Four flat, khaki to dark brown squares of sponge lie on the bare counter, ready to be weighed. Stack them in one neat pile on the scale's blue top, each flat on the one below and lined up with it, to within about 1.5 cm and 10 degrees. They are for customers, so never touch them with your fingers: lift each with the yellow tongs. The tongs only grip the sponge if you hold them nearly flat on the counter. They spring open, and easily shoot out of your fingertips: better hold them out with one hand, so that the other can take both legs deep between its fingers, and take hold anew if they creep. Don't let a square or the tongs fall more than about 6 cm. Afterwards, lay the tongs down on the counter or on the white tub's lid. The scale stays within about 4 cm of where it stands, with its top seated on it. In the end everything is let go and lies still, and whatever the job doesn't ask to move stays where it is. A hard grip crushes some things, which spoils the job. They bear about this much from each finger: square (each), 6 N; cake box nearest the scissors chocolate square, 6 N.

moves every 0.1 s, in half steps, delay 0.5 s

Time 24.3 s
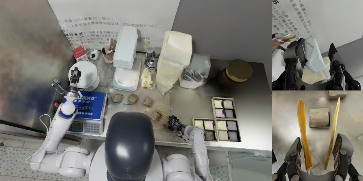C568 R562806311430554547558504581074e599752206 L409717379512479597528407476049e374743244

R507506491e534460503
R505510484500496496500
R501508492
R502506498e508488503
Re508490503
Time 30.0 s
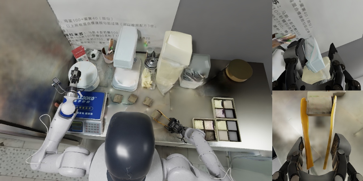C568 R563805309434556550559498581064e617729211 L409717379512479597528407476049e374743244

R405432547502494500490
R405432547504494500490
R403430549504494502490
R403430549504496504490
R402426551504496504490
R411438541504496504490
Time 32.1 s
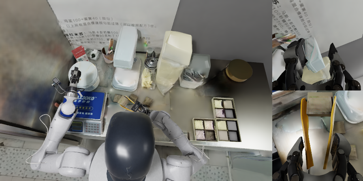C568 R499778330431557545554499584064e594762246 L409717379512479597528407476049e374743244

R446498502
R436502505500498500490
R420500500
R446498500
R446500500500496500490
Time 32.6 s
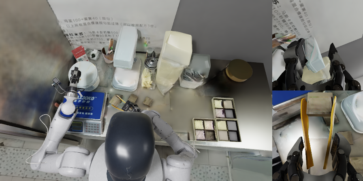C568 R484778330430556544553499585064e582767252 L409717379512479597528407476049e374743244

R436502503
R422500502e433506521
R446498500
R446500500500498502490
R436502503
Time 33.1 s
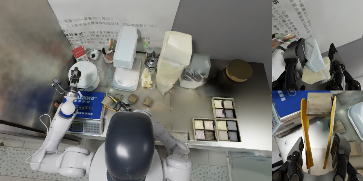C568 R470778331429556543552500586064e571770257 L409717379512479597528407476049e374743244

R422500500500496500490
R444498500
R458508503
R464520503
R464524499
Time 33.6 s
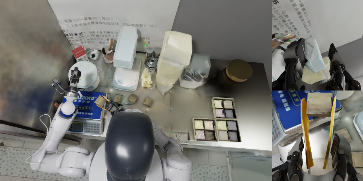C568 R456779331429556542551499586064e560770261 L409717379512479597528407476049e374743244

R470518500
R476514500
R480510501
R488510501
R494512500
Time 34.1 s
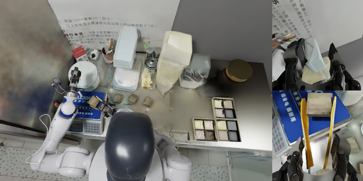C568 R444782332428556541550500587064e551769264 L409717379512479597528407476049e374743244

R498514500
R500512498
R500514498
R500514500
R500512498
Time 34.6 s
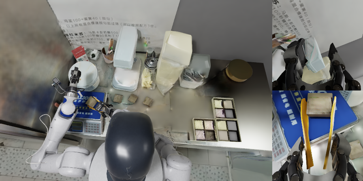C568 R439785332428556541549500587064e548769264 L409717379512479597528407476049e374743244

R500508498
R500506498
R500504500
R500504500
R500504498
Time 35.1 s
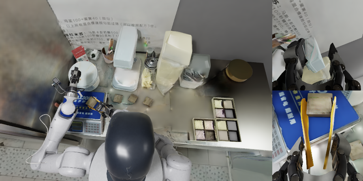C568 R439787332428556541550500587064e548769264 L409717379512479597528407476049e374743244

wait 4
R500502500500498500514
R500502500500498500507
hold
R500498502500500500495
hold
hold
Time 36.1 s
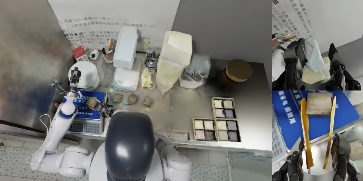C568 R439788332428556541549499587066e548769264 L409717379512479597528407476049e374743244

R533474485500500500506
R566452469
R578454476
R577472490
R574484496
R575490504
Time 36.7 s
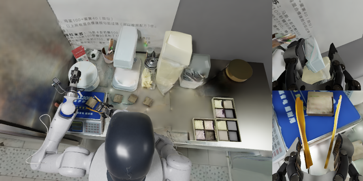C568 R440788331428557540549499587075e550770264 L409717379512479597528407476049e374743244

R575496508
R577500512
R575502512
R575506512
R575508512
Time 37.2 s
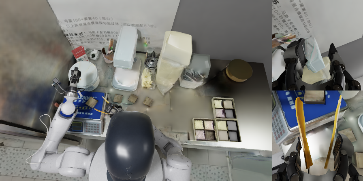C568 R457780327428556540548500588075e563771259 L409717379512479597528407476049e374743244

R575514512
R575520512
R573522511
R571524511
R573528511
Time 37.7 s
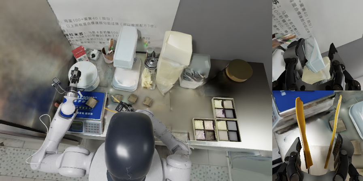C568 R475780330428556540548500588075e576769255 L409717379512479597528407476049e374743244

R573532513500502498500e534486467
R573534513e532486470
R571532511
R571532511
R573532511
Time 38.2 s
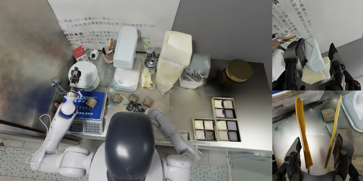C568 R492784332427556540548499588075e588765249 L409717379512479597528407476049e374743244

R573532511
R573532511
R571532511
R573532511500502498500
R573532511
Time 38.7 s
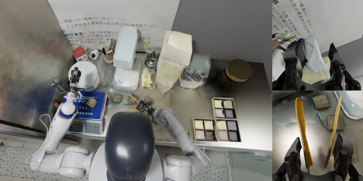C568 R509791335428556541548499588075e596761243 L409717379512479597528407476049e374743244

R573532511
R571532511
R567530511
R545520507
R536514505
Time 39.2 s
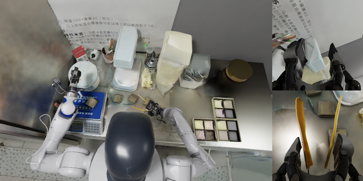C568 R526798338428556541549499587075e602756240 L409717379512479597528407476049e374743244

R533512506
R537514507e516482505
R529510506e519478507
R524508504
R518506503
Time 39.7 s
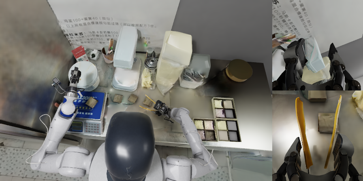C568 R540804340428556541549499587075e605753239 L409717379512479597528407476049e374743244

R514506503
R512506503
R512506503e513484507
R512504503e515480507
R514504501
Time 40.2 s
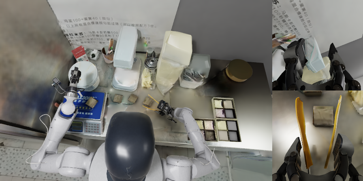C568 R546807341428556541549499587075e608750241 L409717379512479597528407476049e374743244

R508502501
hold
hold
hold
hold
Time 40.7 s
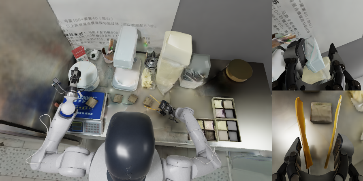C568 R549808342428556541549499587075e609748242 L409717379512479597528407476049e374743244

R500508500500504498500
R502518500500508498500
R498532494
R496538494
R498536496
R498526498e499500510
R496514498500500502490e503496508
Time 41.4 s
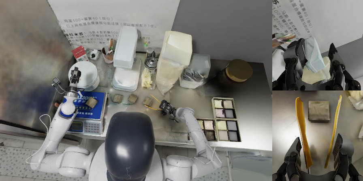C568 R550809342430557543551498586075e609748242 L409717379512479597528407476049e374743244

R500504500
R502500502500500500482
R502500502500500500482
R502500500500500500482
R500500500500500500482
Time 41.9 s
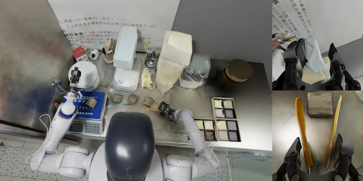C568 R550816341430557544552498585075e608750242 L409717379512479597528407476049e374743244

R500500500500500500491
R500500500500500500491
R500452500500500500491
R500404500
R500422504
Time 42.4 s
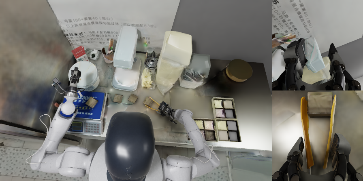C568 R550817342430556544552498585063e608749243 L409717379512479597528407476049e374743244

R502472502
hold
hold
hold
R462474495
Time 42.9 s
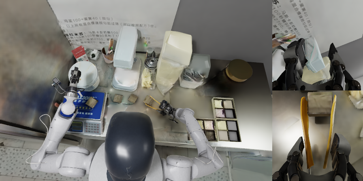C568 R550806342430556544552499585063e611746241 L409717379512479597528407476049e374743244

R423452492498498500490
R397434488
R397434490
R395432490
R395434490
R397432490
R397430490
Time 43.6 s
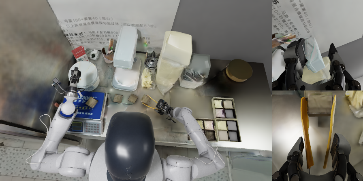C568 R542800341431558543552499585063e611745242 L409717379512479597528407476049e374743244

R395430490e451542540
R393430490e441544545
R401450491
R411468495
R419482492
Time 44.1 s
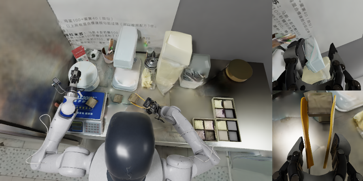C568 R518785338431558543552499585063e606750247 L409717379512479597528407476049e374743244

R419486492
R419494492
R419498492
R450498496
R450498496
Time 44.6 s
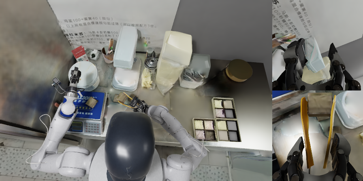C568 R496775336431558543552499585063e594758257 L409717379512479597528407476049e374743244

R440502498
R419502490
R447498494
R450498496
R440502498
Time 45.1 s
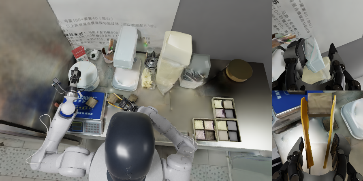C568 R479774334430557543551499586063e582763263 L409717379512479597528407476049e374743244

R421502492e433512513
R449498494e454508505
R447498492
R437504495
R425502490
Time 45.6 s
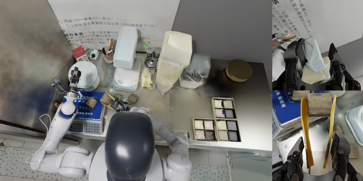C568 R466774333430557543552499585063e572765267 L409717379512479597528407476049e374743244

R450498496
R462508497
R466518501
R466522497
R470520496
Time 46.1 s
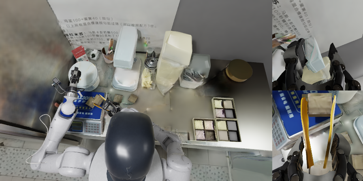C568 R451775332430557543552499586063e560766270 L409717379512479597528407476049e374743244

R476516498
R482512497
R490512499
R496514500
R500514500
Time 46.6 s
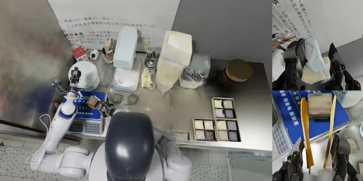C568 R441778331430557543551499586063e553766271 L409717379512479597528407476049e374743244

R500512500
R500514500
R500514500
R500512500
R500506500
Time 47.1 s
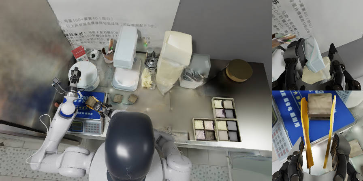C568 R439781331430557543551499586063e550766270 L409717379512479597528407476049e374743244

R500504500
hold
R500504500
R500504500
hold
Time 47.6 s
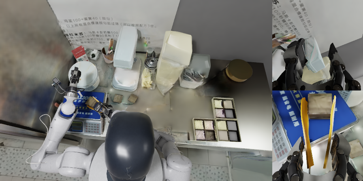C568 R438783330430557543551499586063e551767270 L409717379512479597528407476049e374743244

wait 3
R500500500500500500514
R500500500500500500507
hold
R500500500500500500495
R500500500500500500495
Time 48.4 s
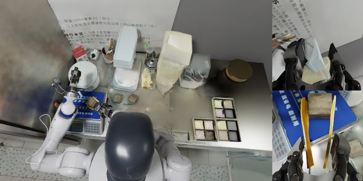C568 R439784330430557543551499586063e551767269 L409717379512479597528407476049e374743244

R500500500500500500495
R537474483500500500505
R574448468
R585450484
R581472506
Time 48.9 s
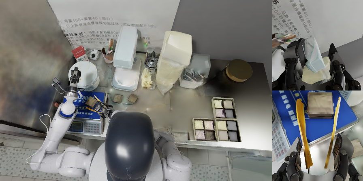C568 R439784330430557543551499586074e552767269 L409717379512479597528407476049e374743244

R579488514
R553492510
R551500516
R560506522
R574510531
R554508520
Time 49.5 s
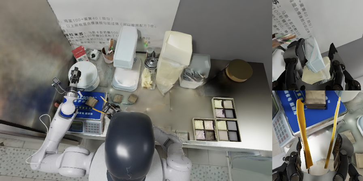C568 R454776327430557542551499586074e563767267 L409717379512479597528407476049e374743244

R550516518
R556524520
R568534527
R552528520
R548530519500500500500
